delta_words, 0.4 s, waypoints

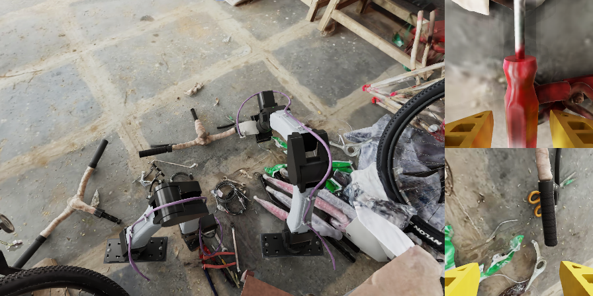R 140 885 578, -15 92 35, -23 -38 90, 58. L -125 1102 183, -1 100 -2, 53 -1 -85, 40. Camera 1123, 0 87 49, 100 1 0

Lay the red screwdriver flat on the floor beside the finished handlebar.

R right 0 tipnear 1 open 1 L left 2 down 6 near 1 tipaway 0 open 1
